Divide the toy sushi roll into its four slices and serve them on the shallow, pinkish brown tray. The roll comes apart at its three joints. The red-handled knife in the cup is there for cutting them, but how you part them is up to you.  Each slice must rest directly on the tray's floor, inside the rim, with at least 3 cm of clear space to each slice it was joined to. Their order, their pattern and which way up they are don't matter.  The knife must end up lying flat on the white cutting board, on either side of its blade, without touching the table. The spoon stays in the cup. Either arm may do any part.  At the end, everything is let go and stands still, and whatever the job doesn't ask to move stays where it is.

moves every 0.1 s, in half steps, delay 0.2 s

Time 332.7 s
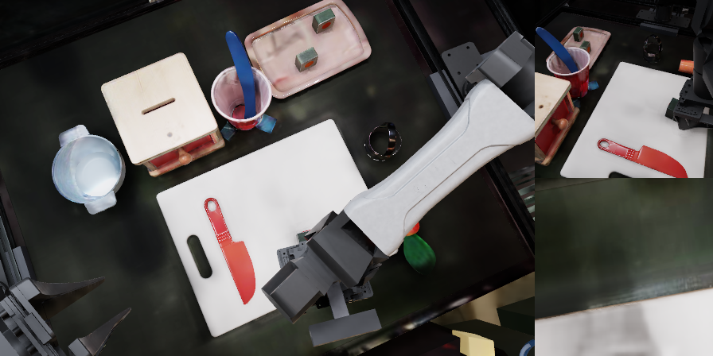C579 R519677249506596474403500476071 L456623239563549560570499428045

hold
hold
R500500500500500500460
R500500500500500500460
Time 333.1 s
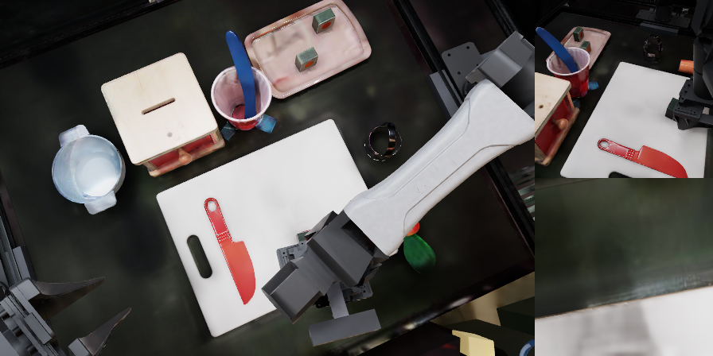C579 R519677250506596474403499476063 L456623239563549560570499428045

R502500501500500500460
R500500500500500500465
R500500500500500500467
R500500500500500500467
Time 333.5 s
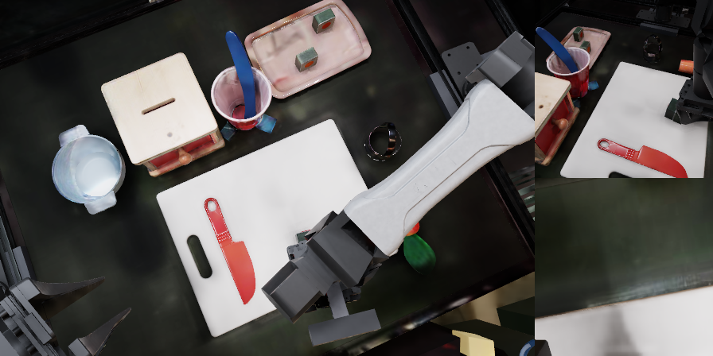C579 R519677250506596474403499476034 L456623239563549560570499428045

R500500500500500500467
R510502507496500498490
R518502513492500494490
R523504508481500489490
R526504501472498485490
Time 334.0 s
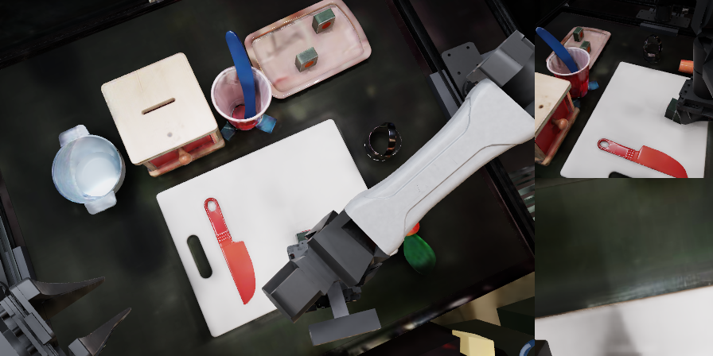C579 R519677250504596473403498476034 L456623239563549560570499428045

R523504488461498480490
R521502479453496479490
R506482463447492485490
R491464452447490492490
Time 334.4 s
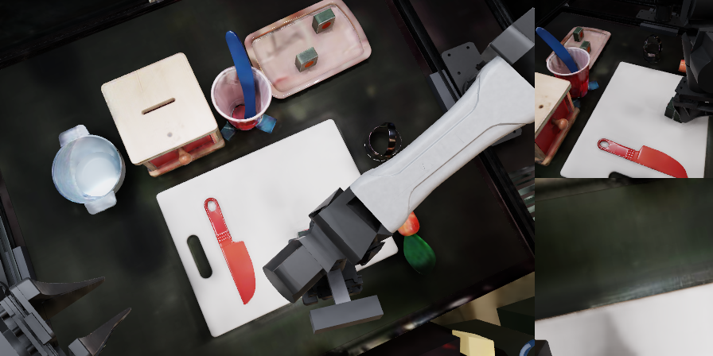C579 R519676249506590457402497479034 L456623239563549560570499428045

R485432450461490500490
R484400453473492507490
R501374478492500507490
R515356500503506508490
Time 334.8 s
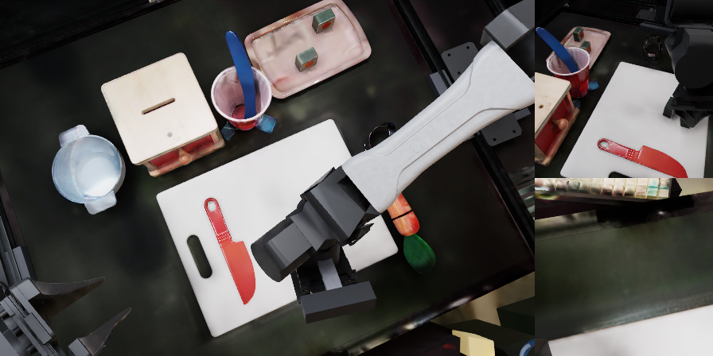C579 R519672245512582443402499478034 L456623239563549560570499428045

R523362546512530503490
R514372576512550503490
R490384610505580502490
R475404638503602499490
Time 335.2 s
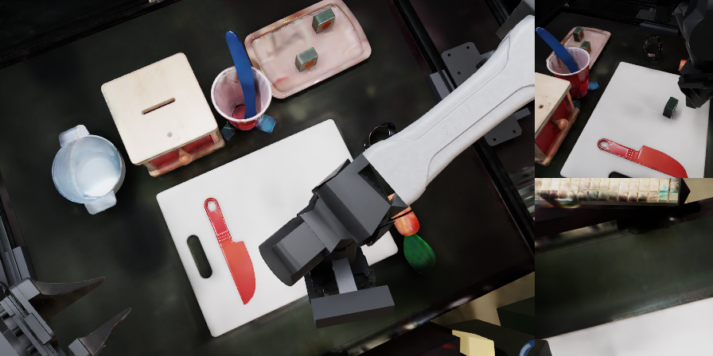C579 R524656252508586449400504491034 L456623239563549560570499428045

R467426661503616493490
R469440662502622490490
R477454654501620487490
R484462648500618485490
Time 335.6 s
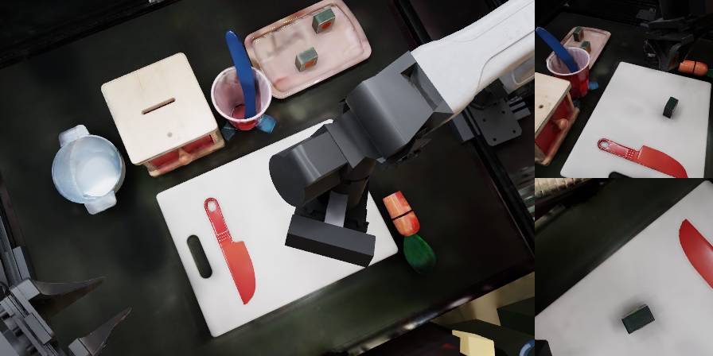C579 R519647277484588455412507547034 L456623239563549560570499428045

R484470644499614487490
R483476641500612489490
R484480639502612490490
R485482640502612490490
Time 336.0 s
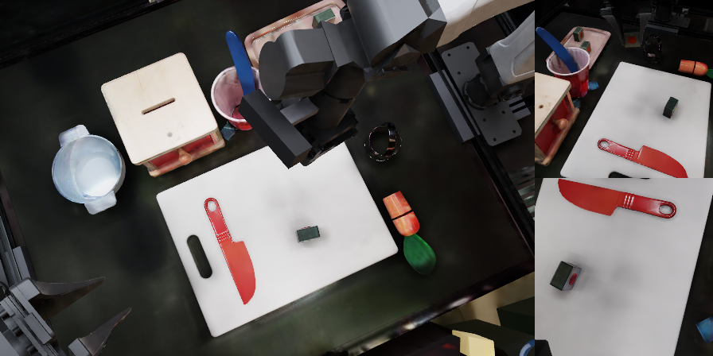C579 R516645298471591470449512585034 L456623239563549560570499428045

R492494641503610488490
R493506639504610486490
R492532636506608483490
R487556632506606481490
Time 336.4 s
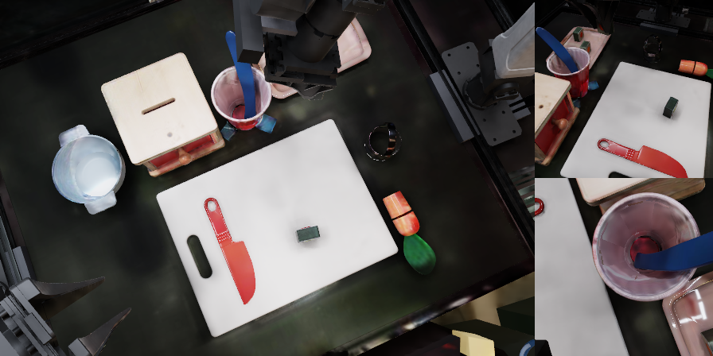C579 R514647324469595493512511599034 L456623239563549560570499428045

R477572630507604485490
R467576628508604493490
R469574613509598495490
R476572599509590495490
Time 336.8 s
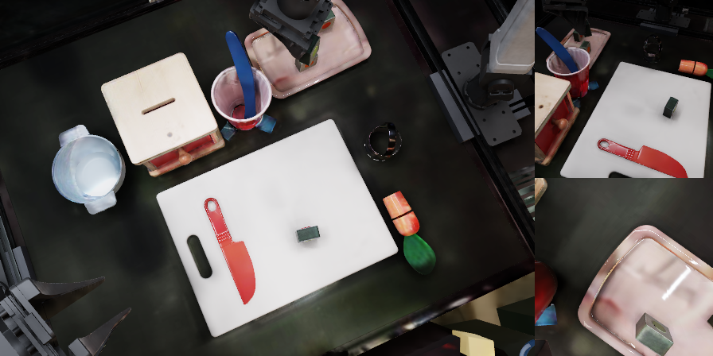C579 R512662344482598510562503578034 L456623239563549560570499428045

R477560571508572501490
R474550552508556506490
R476534533507534510490
R482532520506520507490
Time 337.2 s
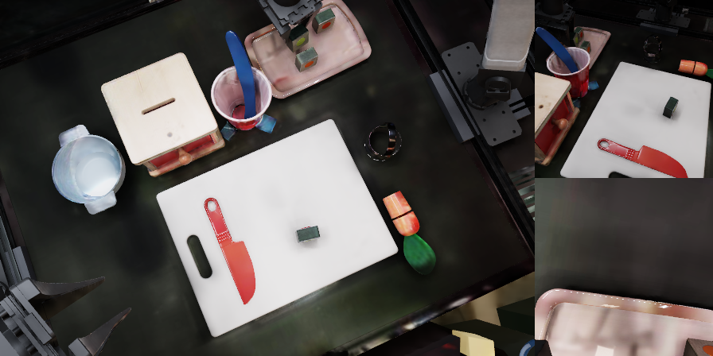C579 R509674355488597520585499553034 L456623239563549560570499428045

R489524515504512506490
R492516514502508505490
R495506511501506503490
R498502510
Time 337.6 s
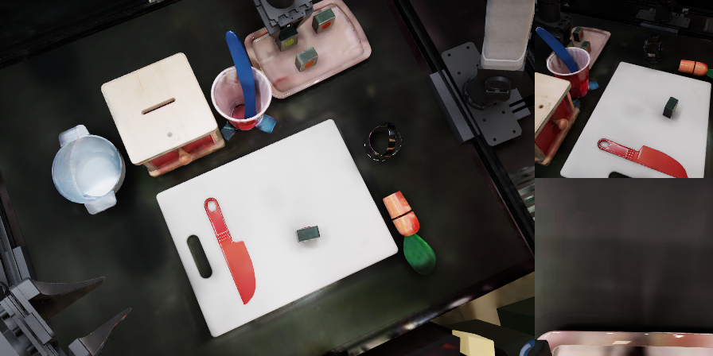C579 R507678356487597522588501548034 L456623239563549560570499428045

R499500508
R498498510
R498498510
R499498508
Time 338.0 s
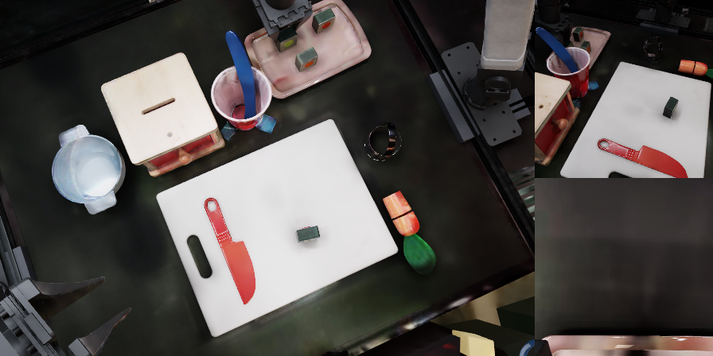C579 R506678356487597522588501547034 L456623239563549560570499428045

R499498508
R498498505
R498498505
R497498503
R497498501
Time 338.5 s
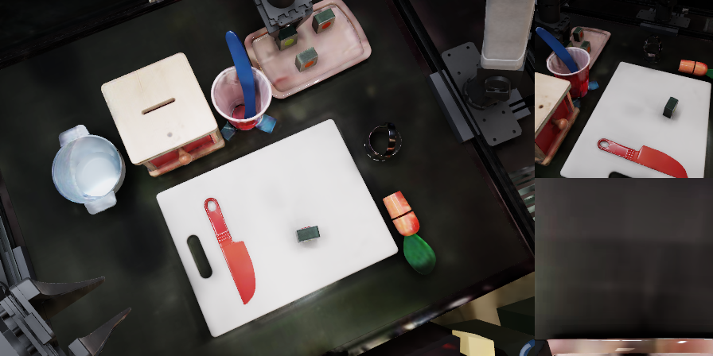C579 R507678357487597523589501546034 L456623239563549560570499428045

R496498500
hold
R497498501501498503525
R497498501501498503525
R500498500500498500524
R503498497499498497505
R488458501503498508500
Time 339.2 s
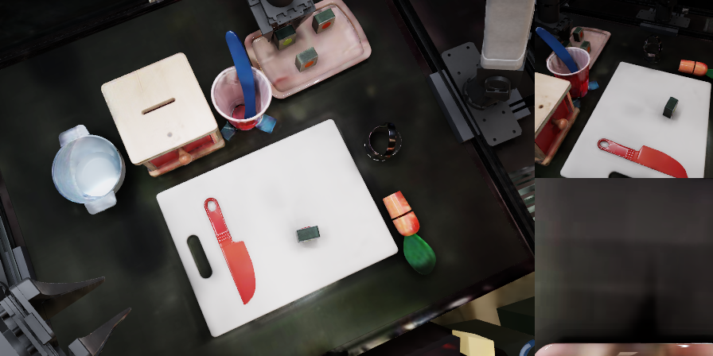C579 R506678357486596523589502546060 L456623239563549560570499428045

R471418507506498516500
R484388491504492515500
R500364476504486515500
R529364445504464511500
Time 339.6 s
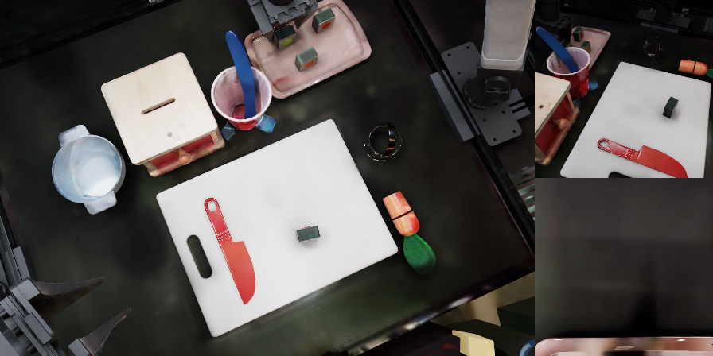C579 R507672357487597522589501546058 L456623239563549560570499428045

R544378421505442509500
R548406399504416506500
R557432387502398501500
R553462381500386496500
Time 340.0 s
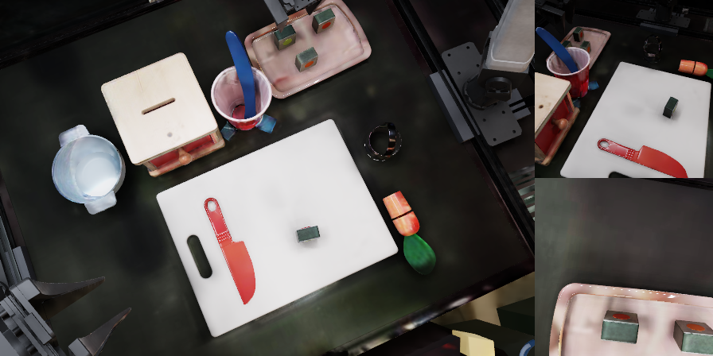C579 R512655348479595522577502564058 L456623239563549560570499428045

R545478380499380493500
R530486380500380496500
R523488381499380497500
R517492383498382499500
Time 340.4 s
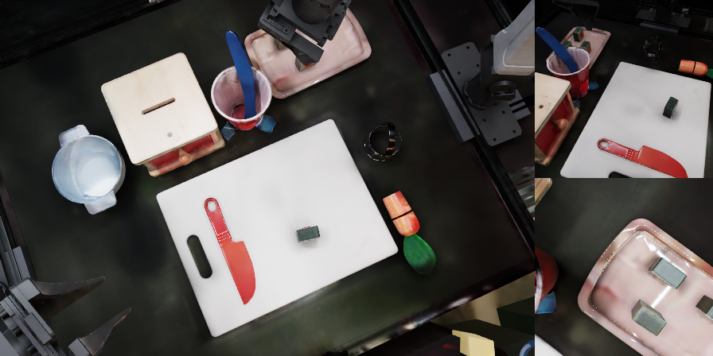C579 R518651330474596509530499595058 L456623239563549560570499428045

R514494386498384499500
R506498384498384499500
R498502383500384500500
R485506382499384502500
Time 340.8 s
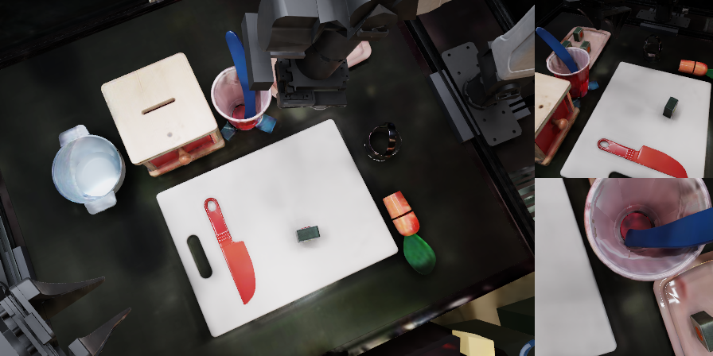C579 R520651311475597494473499596058 L456623239563549560570499428045

R479508381497384503500
R477506380496384505500
R476506377496384505500
R478504378496384505500
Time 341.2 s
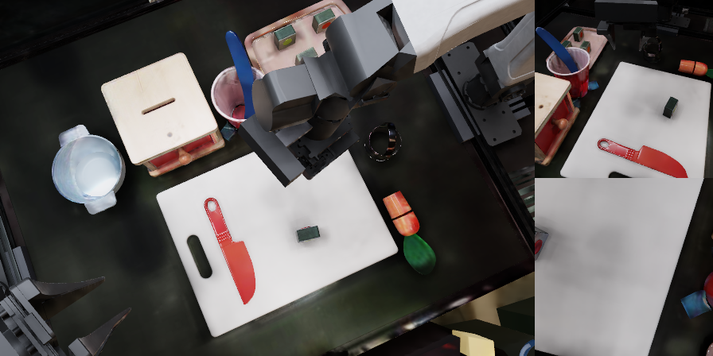C579 R517654291485597481420500560058 L456623239563549560570499428045

R479504381495384506500
R486504399495392506500
R492502415496400505500
R498500442497420503500
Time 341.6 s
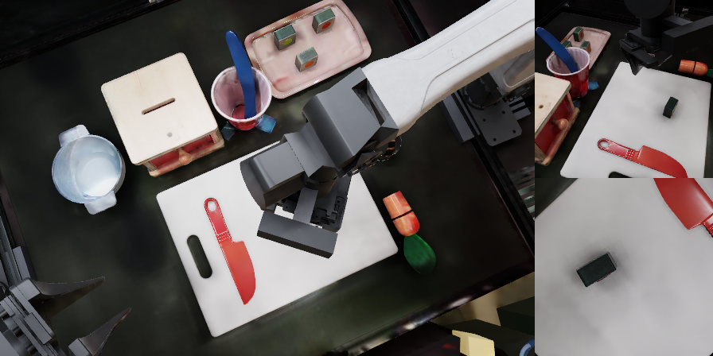C579 R515657275498597476401500510058 L456623239563549560570499428044

R497498457494438504500
R500494471494460504500
R501492478495474502500
R503492479496484500500
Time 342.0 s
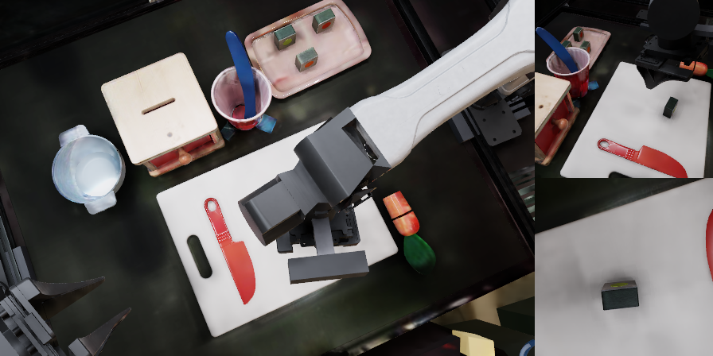C579 R514657271504597476401500484058 L456623239563549560570499428044

R503494479496488500500
R503494479496490500500
R505496480496492500500
R505496485496494500500
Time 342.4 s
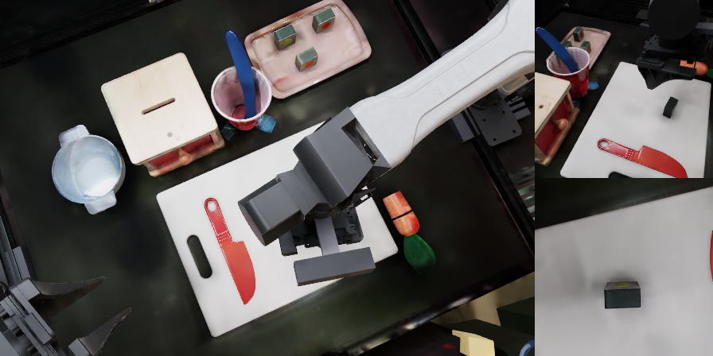C579 R514657270504597476402499480058 L456623239563549560570499428044

R502498490
R500498496
hold
hold
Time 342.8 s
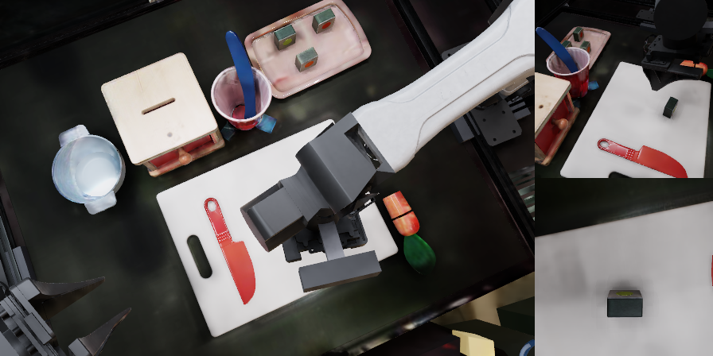C579 R515657268505596474403499477058 L456623239563549560570499428044

hold
R512522483503496497512
R525544468506494492512
R529566456506496492507
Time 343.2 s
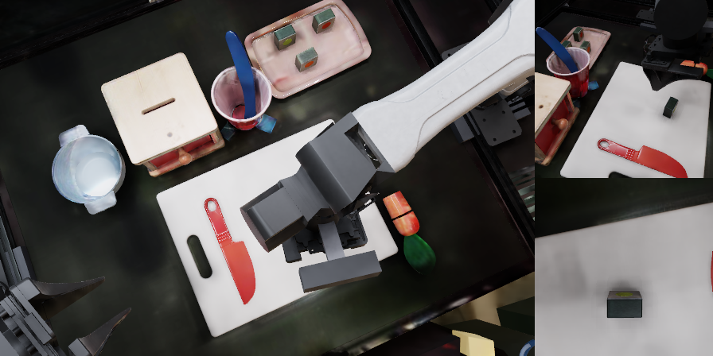C579 R515657268506596474403499477063 L456623239563549560570499428044

R527578455505500494500
R521580472505508494500
R521580487506512492500
R512572499505512494500
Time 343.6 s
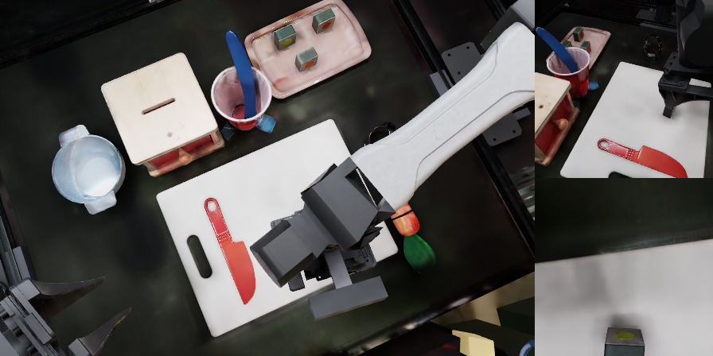C579 R517667257507596474404499472071 L456623239563549560570499428044

R507562503503510497500
R506544507503508497500
R509534509503506497500
R510526511506506496500
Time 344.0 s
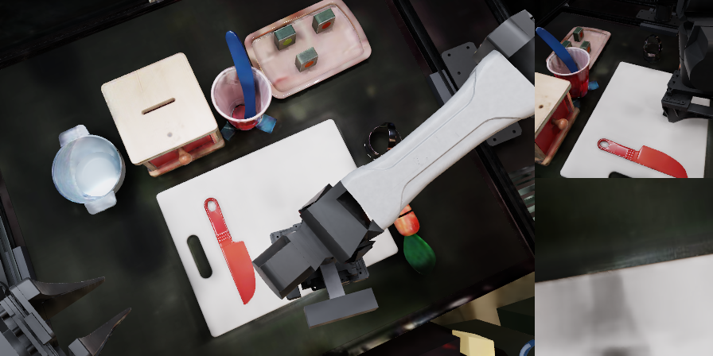C579 R516674255505596472403497474071 L456623239563549560570499428044

R513524515506506496500
R513522515507506494500
R515522515507504494500
R513520515506504496500
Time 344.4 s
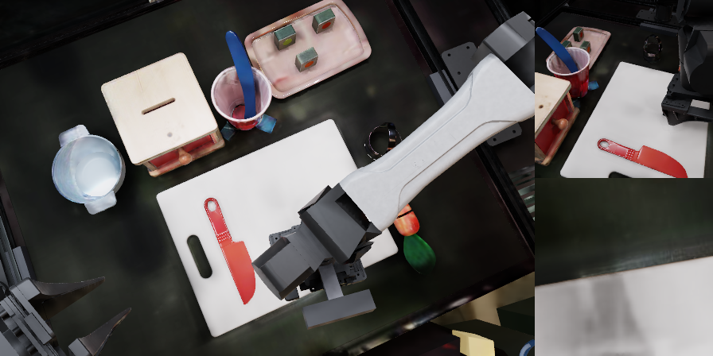C579 R516674255504596471403497474071 L456623239563549560570499428044

R513520515506504496500
R510516513506504496500
R505508509
R502504505
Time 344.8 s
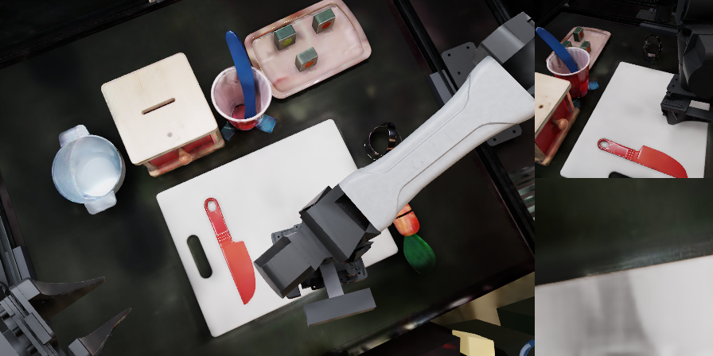C579 R517676256506596473403499475071 L456623239563549560570499428044

R502504505
R501502503
hold
hold
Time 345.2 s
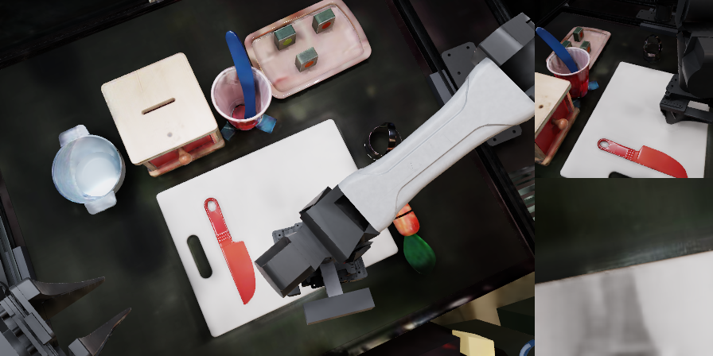C579 R517677257506596474403499476071 L456623239563549560570499428044

hold
R500500500500500500460
R500500500500500500460
R500500500500500500460
R500500500500500500466
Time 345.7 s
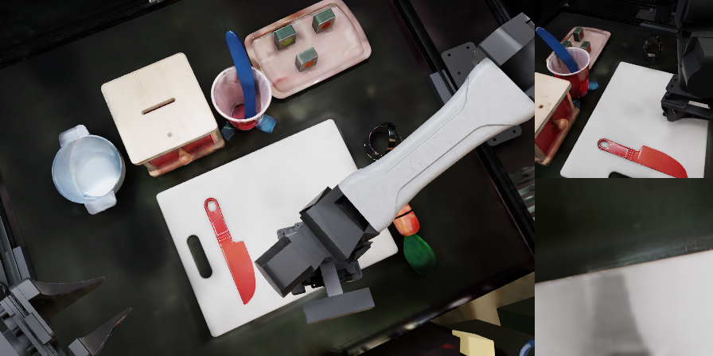C579 R517677257506596474403499476035 L456623239563549560570499428044

R498500499500500500467
R498500499500500500467
R498500499500500500467
R492464499496500505490
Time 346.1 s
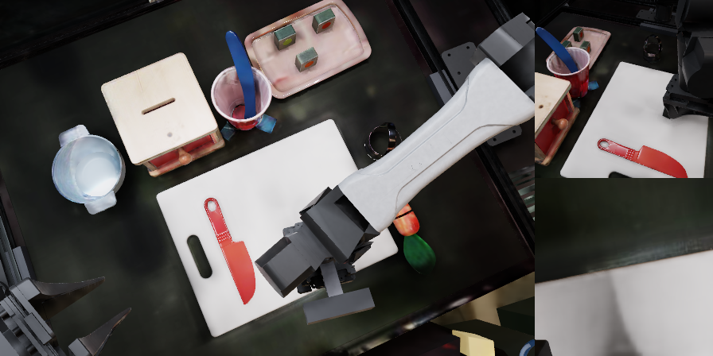C579 R518677257506596474403500476034 L456623239563549560570499428044

R483430499491502509490
R495416526496514505490
R504402550496524505490
R503402576495550506490
R501414597494570508490
R508450613498590505490
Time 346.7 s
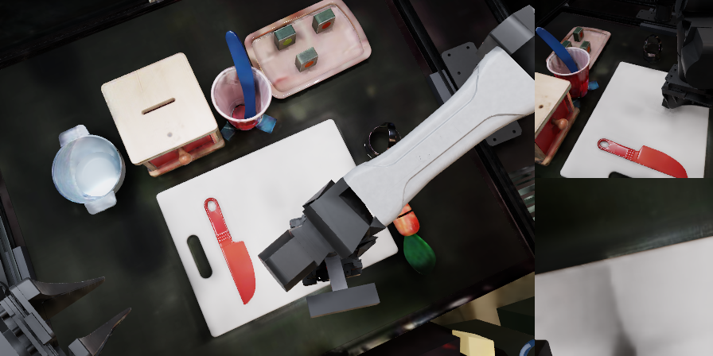C579 R521668265506597476401504489034 L456623239563549560570499428044

R513478618498602504490
R516488617498610504490
R514484616496614505490
R508476613497616507490
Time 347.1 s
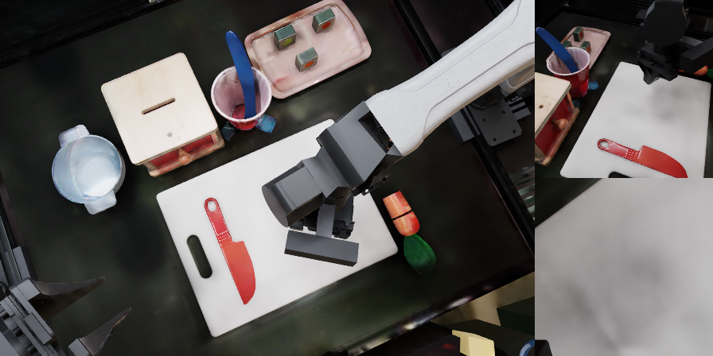C579 R523668281496597477405503531034 L456623239563549560570499428044

R507474613496616509490
R507478613496616509490
R508482613496614509490
R508482613496614509490
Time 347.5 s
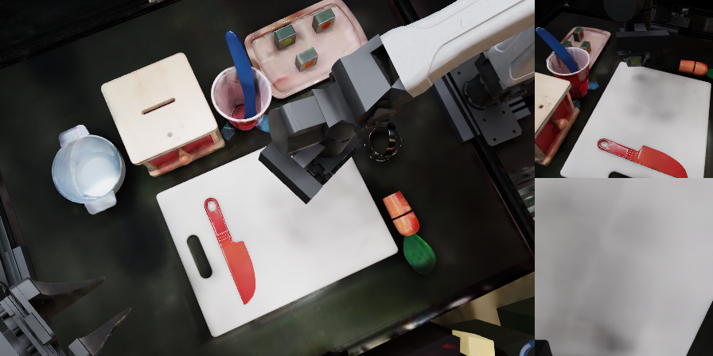C579 R525668302482597486444502583034 L456623239563549560570499428044

R509484612498614510490
R509484612498614510490
R511484612500612511490
R510486614500612511490
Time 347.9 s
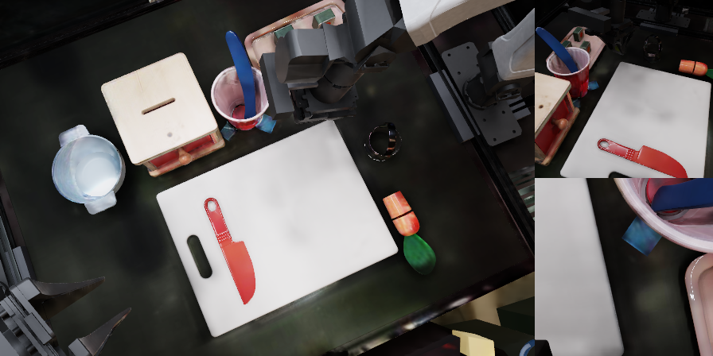C579 R527668319478597497492501600034 L456623239563549560570499428044

R510486614500610511490
R515488609500608509490
R517490604501606507490
R523502585502594505490
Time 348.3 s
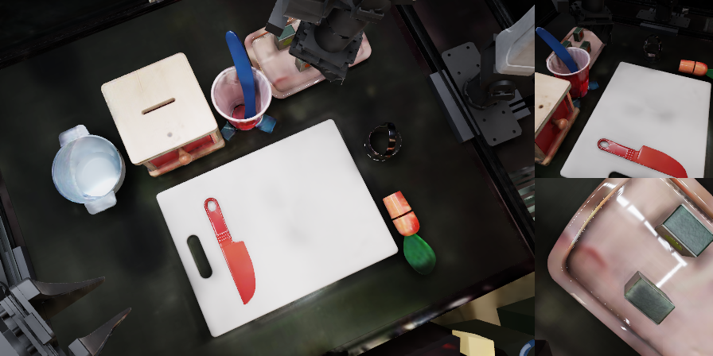C579 R530669340480597513554500584034 L456623239563549560570499428044

R526514569502586501490
R522530545500566500490
R517540530498550499490
R505540518501532503490
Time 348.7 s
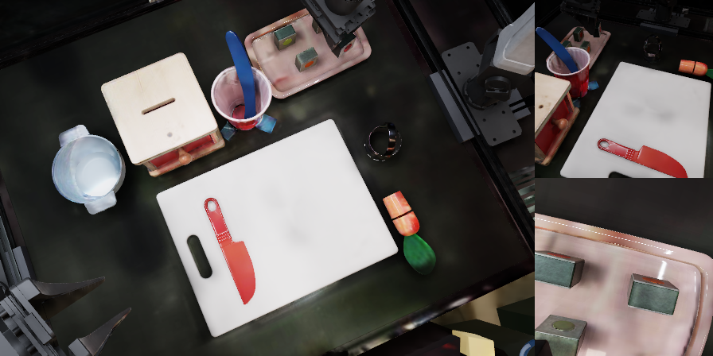C579 R533671350487597520581499558034 L456623239563549560570499428044

R493532515502518505490
R490518513503512508490
R491510511503508508490
R498504510502506505490
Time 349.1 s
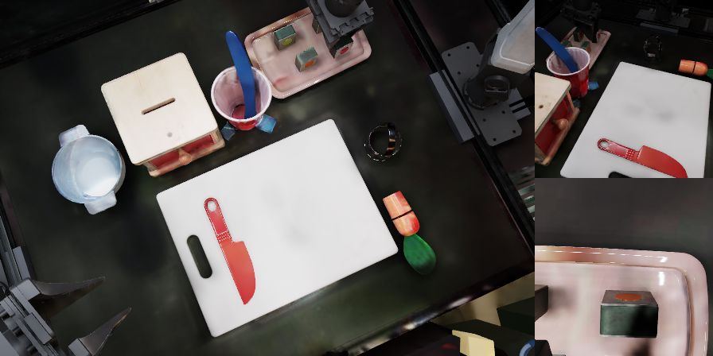C579 R532677352487597522587500549034 L456623239563549560570499428044

R501500507
R504500506
R504498506
R504498506
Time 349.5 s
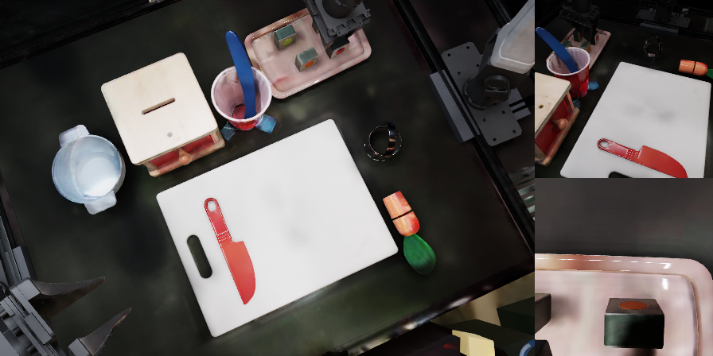C579 R531678352487597523588501548034 L456623239563549560570499428044

R504498506
R501498507
R502498505
R501498503
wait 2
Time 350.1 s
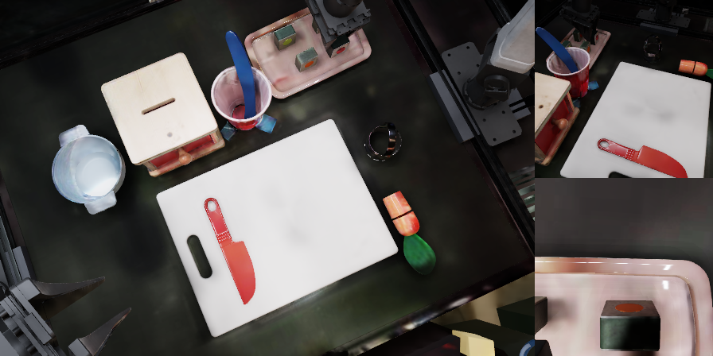C579 R531678352486596523588501547034 L456623239563549560570499428044

R502498501500500500525
R502498501500500500525
R502496501500500500524
R496494500501498503505
R474456504504498511500
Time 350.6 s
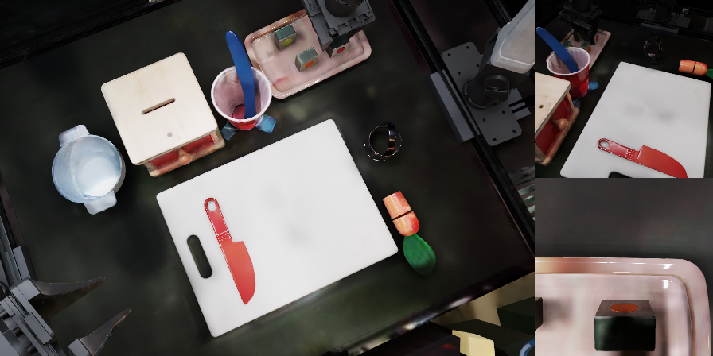C579 R532678353487597523589501546059 L456623239563549560570499428044

R455418508508496521500
R454388486508490521500
R457374463507484518500
R476388430508484512500
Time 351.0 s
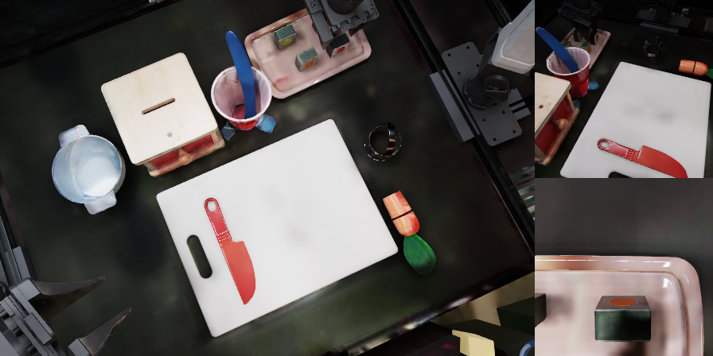C579 R531671353484596524588503547057 L456623239563549560570499428044

R489404412507490508500
R495426412509500509500
R490438419514512513500
R490454449514520513500
